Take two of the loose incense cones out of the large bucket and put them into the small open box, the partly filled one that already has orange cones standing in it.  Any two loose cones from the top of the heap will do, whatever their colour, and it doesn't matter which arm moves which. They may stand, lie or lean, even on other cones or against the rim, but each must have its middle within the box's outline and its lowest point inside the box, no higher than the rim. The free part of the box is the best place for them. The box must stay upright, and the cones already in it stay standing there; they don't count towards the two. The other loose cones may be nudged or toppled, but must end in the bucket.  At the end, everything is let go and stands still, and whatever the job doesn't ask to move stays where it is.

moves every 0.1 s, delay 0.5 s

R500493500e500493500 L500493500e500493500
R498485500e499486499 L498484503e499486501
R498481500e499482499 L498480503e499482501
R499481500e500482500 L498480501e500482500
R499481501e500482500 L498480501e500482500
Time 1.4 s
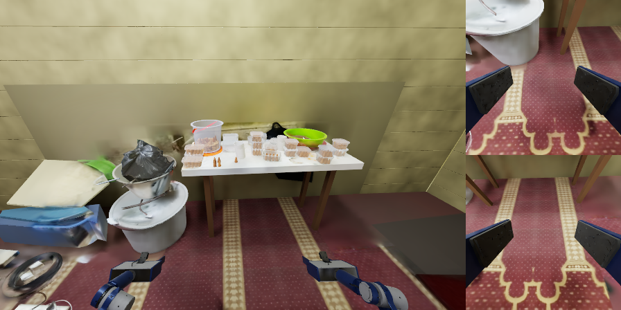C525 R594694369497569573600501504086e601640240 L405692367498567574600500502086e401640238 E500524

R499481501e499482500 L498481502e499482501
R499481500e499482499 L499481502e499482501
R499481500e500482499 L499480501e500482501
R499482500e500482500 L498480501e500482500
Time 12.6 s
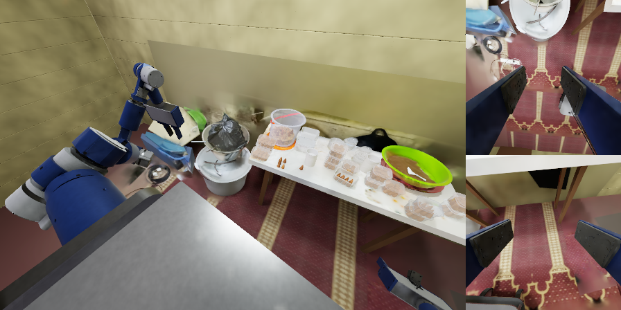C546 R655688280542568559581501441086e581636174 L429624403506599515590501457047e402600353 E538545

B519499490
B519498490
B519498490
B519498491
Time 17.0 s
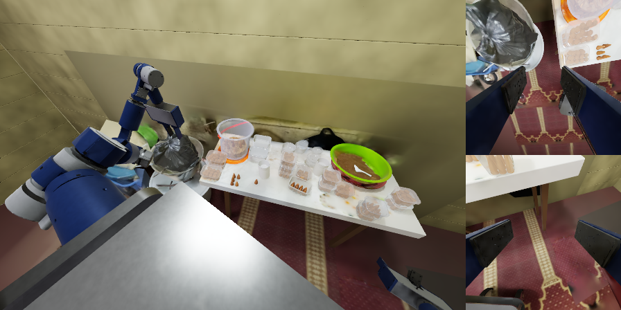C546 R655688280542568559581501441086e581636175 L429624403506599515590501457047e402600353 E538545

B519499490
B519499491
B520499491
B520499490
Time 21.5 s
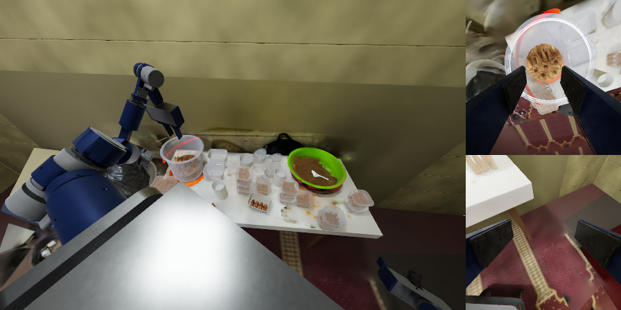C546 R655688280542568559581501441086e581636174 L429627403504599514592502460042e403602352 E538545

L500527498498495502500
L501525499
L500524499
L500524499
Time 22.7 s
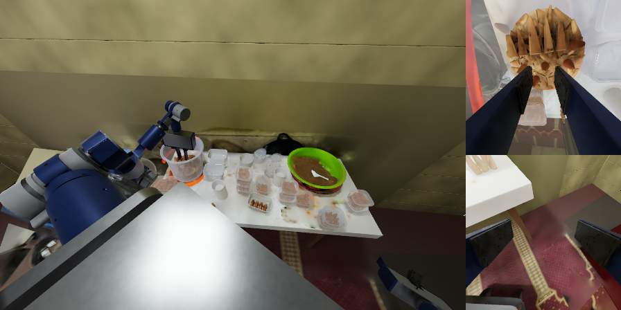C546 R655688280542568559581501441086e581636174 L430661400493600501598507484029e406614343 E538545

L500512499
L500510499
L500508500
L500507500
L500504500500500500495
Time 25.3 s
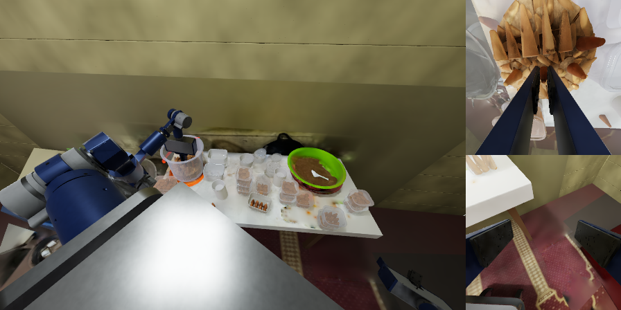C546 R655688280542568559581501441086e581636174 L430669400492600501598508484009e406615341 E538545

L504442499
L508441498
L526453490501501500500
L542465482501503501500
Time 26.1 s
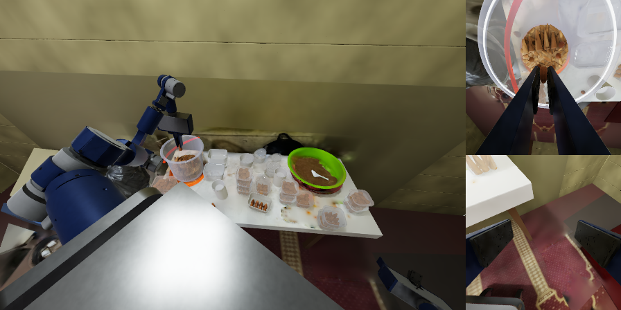C546 R655688280542568559581501441086e581636174 L435631398492600502598508484009e414604354 E538545

L559499473501504500500
L559499473500504500500
L558499473500504501500e539491497
L558498473500504501500e536488497
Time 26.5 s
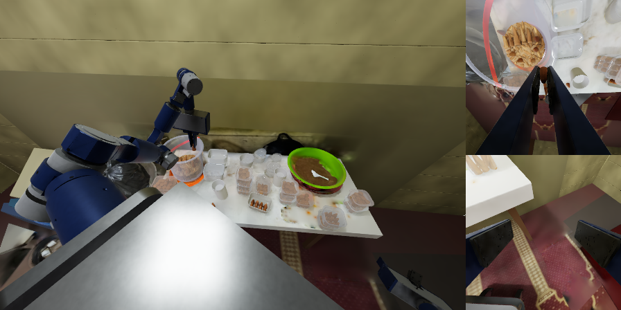C546 R655688280542568559581501441086e581636174 L458627387490599502597510478009e430603357 E539545

L558498473500505501500
L559499473501504501500
L558499473501504501500
L558499472500504500500
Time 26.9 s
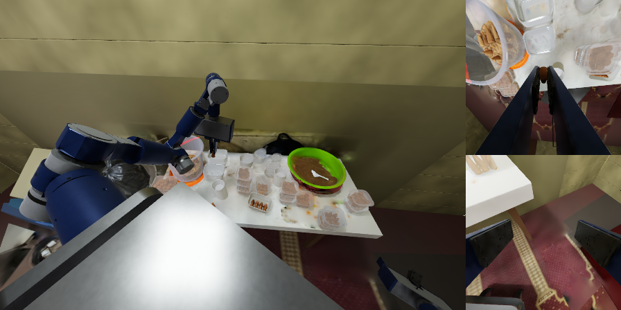C546 R655688280542568559581501441086e581636174 L483627376489599504596512473009e449602355 E539545

L558505473500504500500e536482486
L557512474501505501500e534482483
L547525478501503501500
L539536481
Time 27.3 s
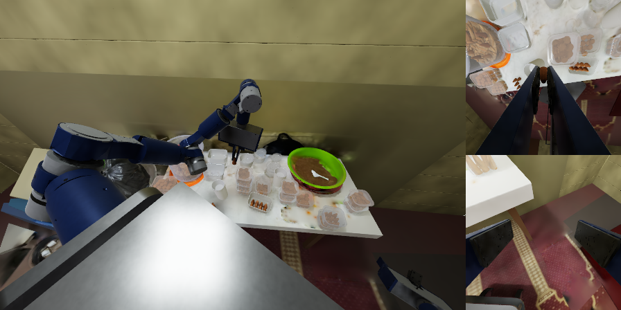C546 R655688280542568559581501441086e581636174 L507627365487599504593514467009e465597351 E539545

L523548488
L511555494
L504551497
L503544498
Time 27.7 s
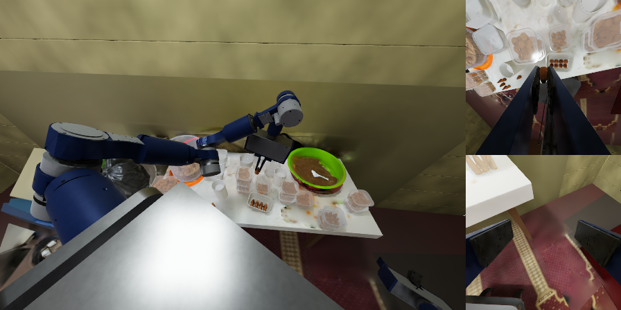C546 R655688280542568559581501441086e581636174 L531633354487599506591514462009e478593344 E539545

L502535500
L501529500
L502527501
L501527501
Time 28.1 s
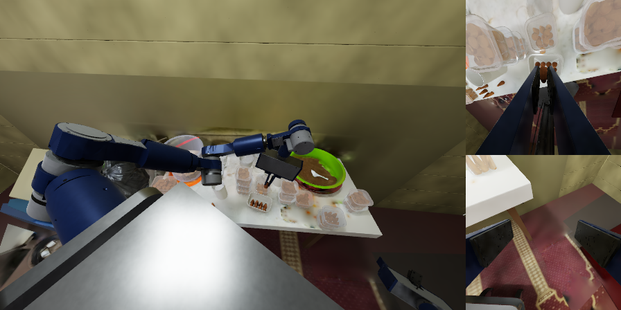C546 R655688280542568559581501441086e581636174 L538655351487599506591515462009e481597339 E539545

L501515500
L500504499e501503495
hold
hold
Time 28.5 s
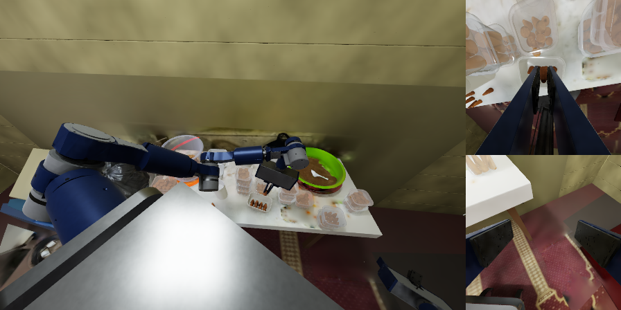C546 R655688280542568559581501441086e581636174 L539668351487599506592515463009e479601337 E539545

hold
hold
L499506500
L497514499
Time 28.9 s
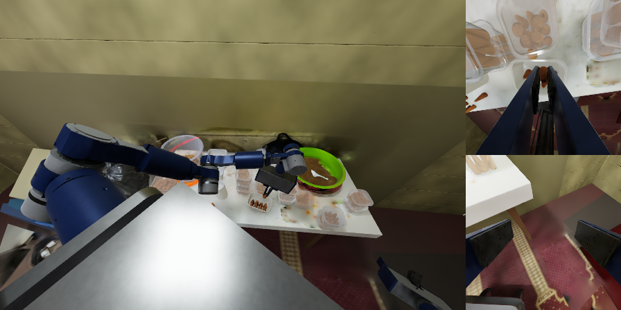C546 R655688280542568559581501441086e581636174 L539672351486599506591515462009e479602335 E539545

L497516498
L497514498500499500500
L498511499
L499509500
L500508501
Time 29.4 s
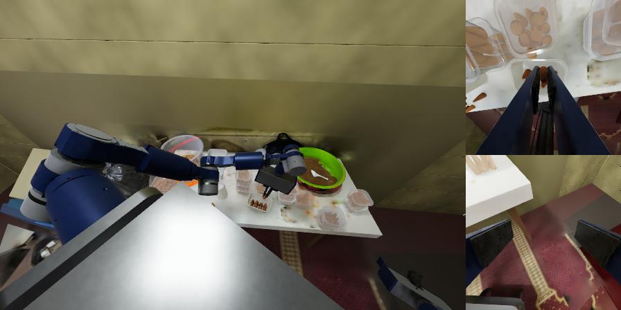C546 R655688280542568559581501441086e581636174 L539675351487599506592514462009e479603335 E539545

L500508501
L500504500500500500514
L500501500500500500506
hold
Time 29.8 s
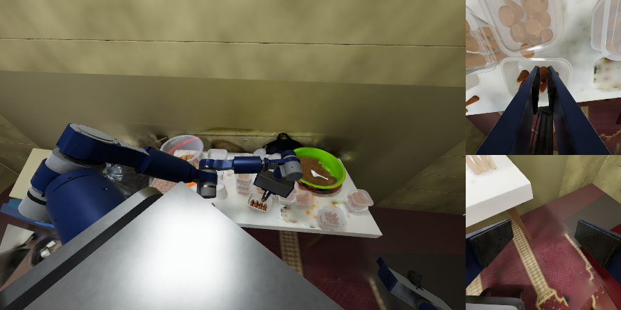C546 R655688280542568559581501441086e581636174 L538680350487599506592514463009e478605334 E539545

hold
hold
hold
hold
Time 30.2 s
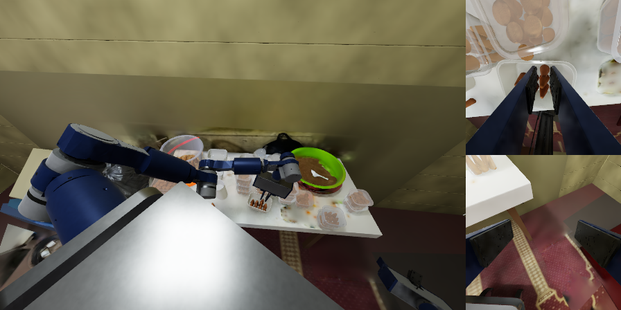C546 R655688280542568559581501441086e581636174 L538682351487599506592515464017e478606333 E539545

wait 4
L500488500
L500476500
L499466501500504499500
L496461503500507498500
L494451504500509497504
L493442505500510496500
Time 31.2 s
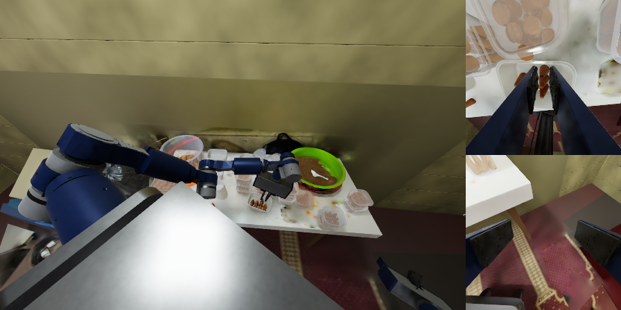C546 R655688280542568559581501441086e581636174 L537681350486599506592515463015e478605334 E539545

L487440508500512496506
L482441510500513495500e491491515
L471451517500514494500e480498518
L461460522500516494500
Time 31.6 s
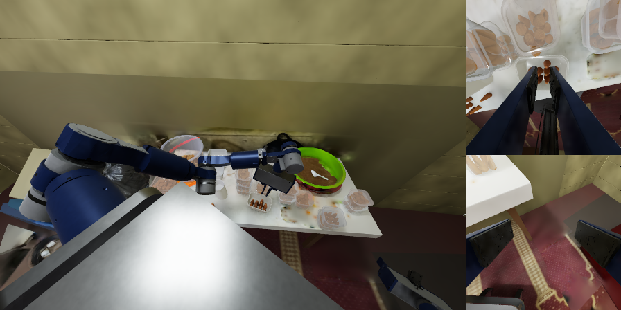C546 R655688280542568559581501441086e581636174 L537664351490599507588512455017e476603338 E539545

L451473527501518494500
L447483529501519493500
L443492530500518494500
L443497530500516495500
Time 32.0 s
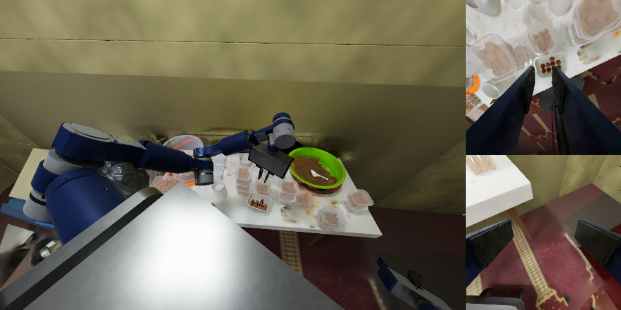C546 R655688280542568559581501441086e581636174 L529639355500600508578505438022e468601346 E539545

L443500529500515495500
L443500529500515495500
L442500530500515495500
L442500530500515495500
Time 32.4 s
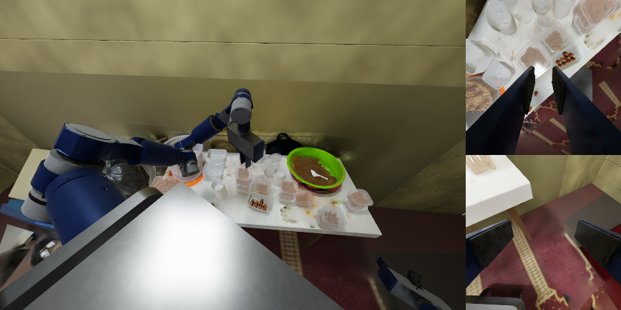C546 R655688280542568559581501441086e581636174 L507631367511599507557499418022e448602354 E539545

L443501529500515495500
L443500529500515494500
L443500528500515494500
L444501528500515495500
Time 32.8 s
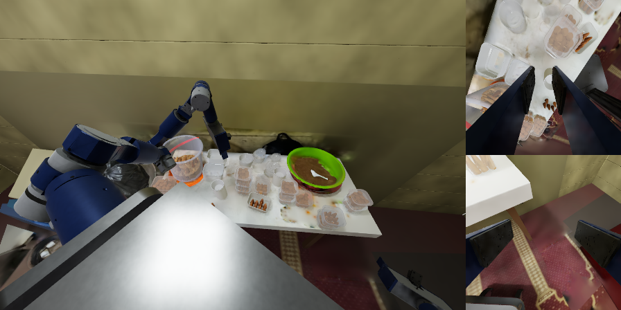C546 R655688280542568559581501441086e581636174 L483631379521598503535495406022e421602357 E539545

L452514524500513496500
L460526520500510496500
L477539510499505498500
L492546504
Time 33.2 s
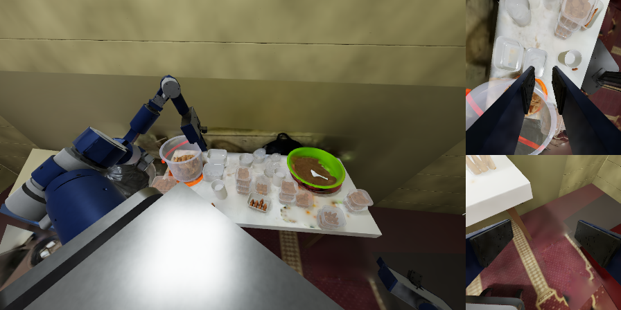C546 R655688280542568559581501441086e581636174 L459631391530595497510493401022e401600353 E538545

L499543500
L499536499
L500531499
L500528499
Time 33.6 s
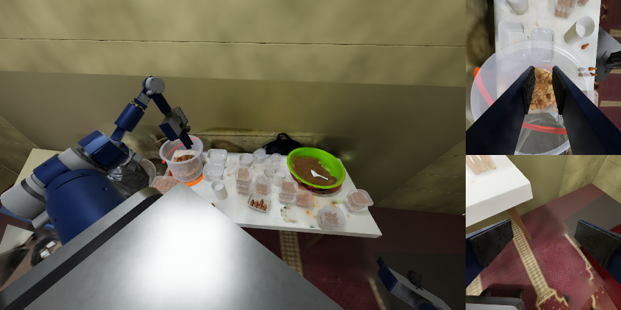C546 R655688280542568559581501441086e581636174 L443641400534594492495494400022e393600349 E538545

L500515499
L500504499
hold
hold
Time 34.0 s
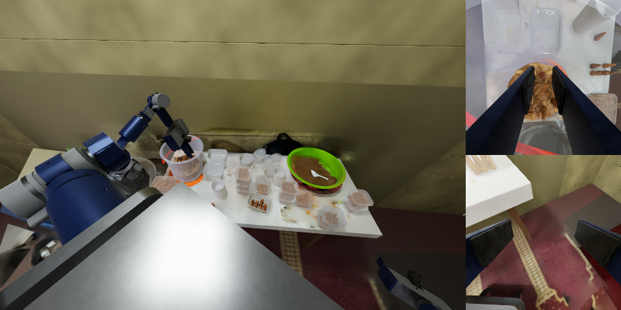C546 R655688280542568559581501441086e581636174 L443657400534594492495493400022e393605344 E538545

L499506500
L498512500
L498513499
L499513499
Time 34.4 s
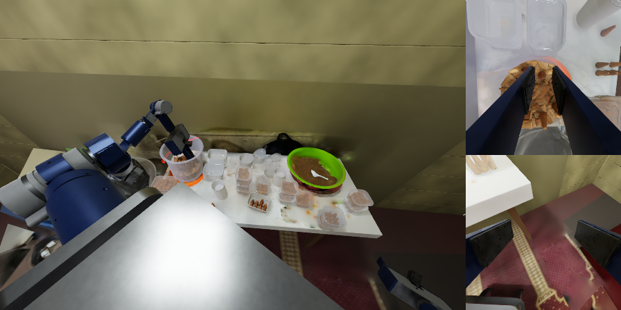C546 R655688280542568559581501441086e581636174 L442661399534594491495493400022e394608342 E538545

L500512499
L500511499
L500509500
L500507500
L500504500500500499495
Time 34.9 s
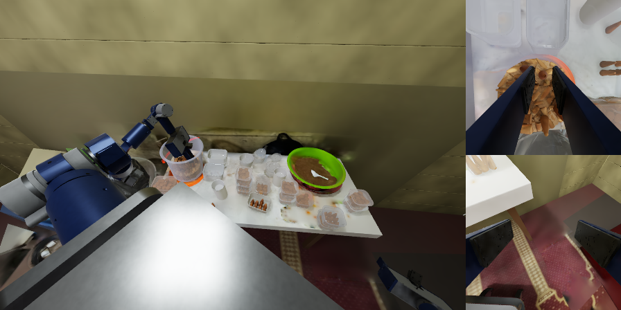C546 R655688280542568559581501441086e581636174 L442666399534594492495493400022e394609341 E538545

L500501500500500499495
L500500500500500500492
L500500499500500500492
L500500500500500500493
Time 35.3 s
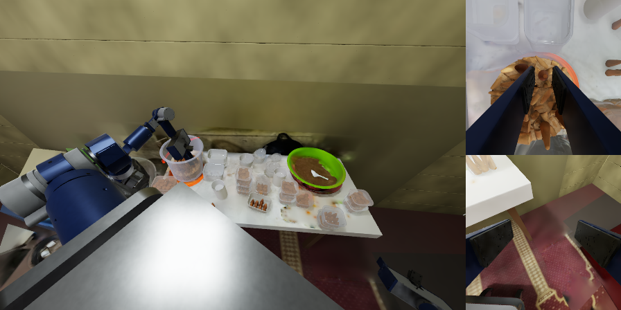C546 R655688280542568559581501441086e581636174 L442670399535593492495493400022e394610340 E538545

L500500500500500500495
L500499500500500500495
L500499500500500500495
L500499500500500500495
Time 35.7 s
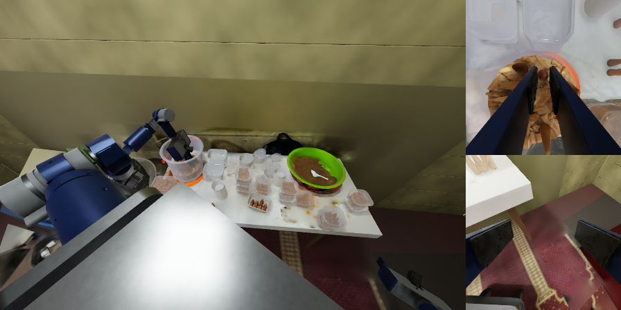C546 R655688280542568559581501441086e581636174 L442671399535593491494493400012e394610340 E538545

L500500500500500500506
hold
hold
hold
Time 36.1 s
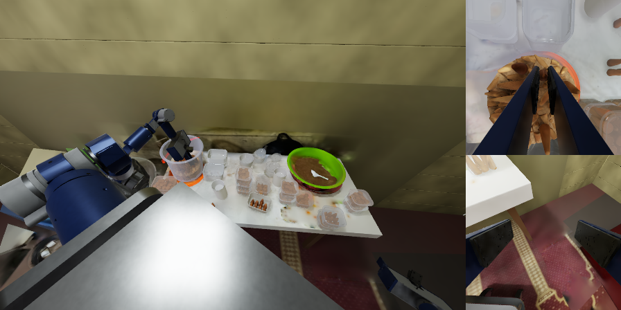C546 R655688280542568559581501441086e581636174 L442671399535593491494493400010e394610340 E538545

L500488500
L500476500
L500469501
L500466500
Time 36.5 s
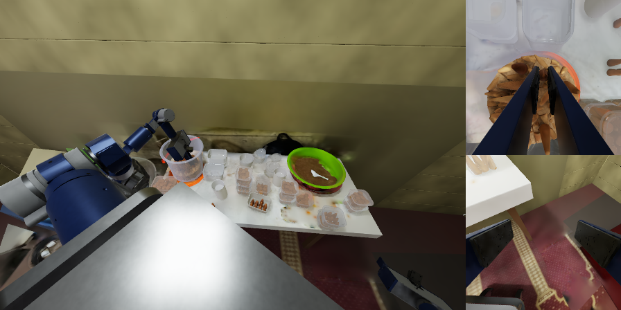C546 R655688280542568559581501441086e581636174 L442671399535593491494493400010e394610340 E538545

L500456501
L500447501
L503443499
L506442497
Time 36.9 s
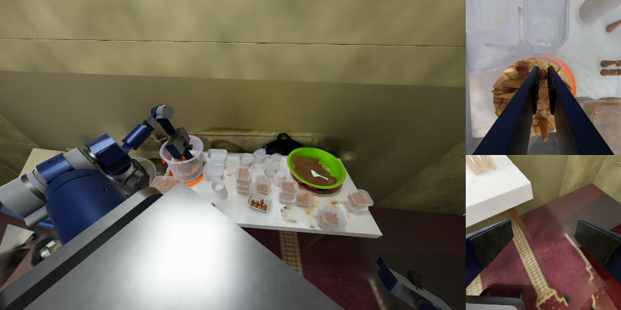C546 R655688280542568559581501441086e581636174 L442663399535593491494493400010e394608342 E538545

L518454491501492500500
L529466486501484501500
L540482478501480501500
L547493474502478500500
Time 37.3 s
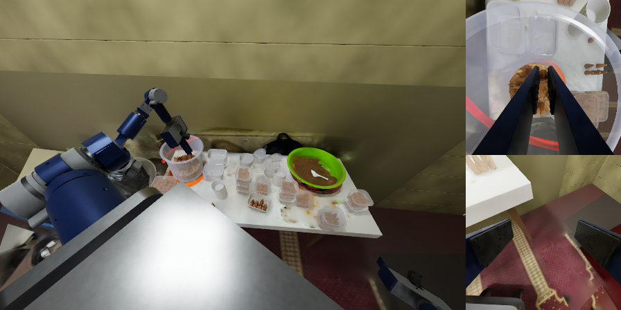C546 R655688280542568559581501441086e581636174 L442642398535593491495492400010e394602347 E539545

L551499472501477500500
L551500472501477501500e526510503
L552499472502477501500e532507507
L552498471502477500500
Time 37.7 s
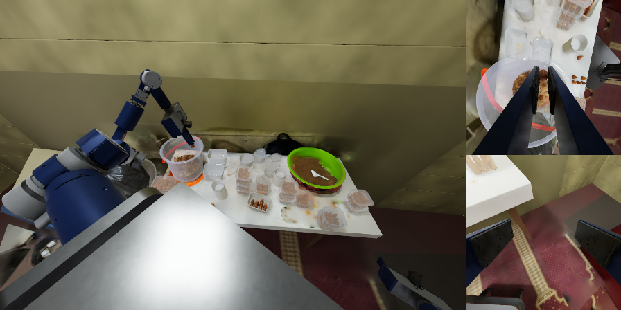C546 R655688280542568559581501441086e581636174 L454627393534594500517494402010e399601351 E539545

L552498471502477500500
L552498472502477500500
L553498472501477500500
L553498471501477501500
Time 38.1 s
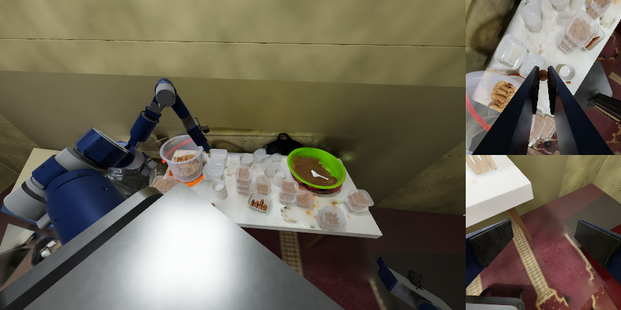C546 R655688280542568559581501441086e581636174 L475627381530595513551496414010e412606352 E539545

L550500472502477501500
L548501473502477500500
L541506476501477500500
L536510479501477501500
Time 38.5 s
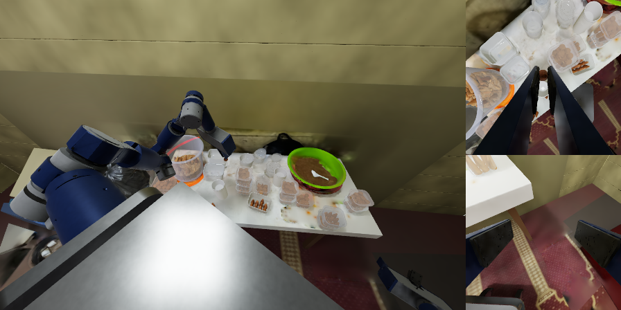C546 R655688280542568559581501441086e581636174 L497627370522594525579498439010e436609352 E539545

L533525481501486501500
L532538481500495500500
L519550488
L509555494
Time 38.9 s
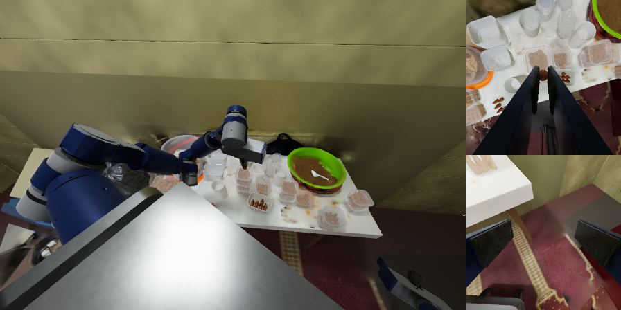C546 R655688280542568559581501441086e581636174 L517629359510594532596500471010e461609344 E539545

L503551498e483525480
L502544499e487522477
L501536499
L501529501
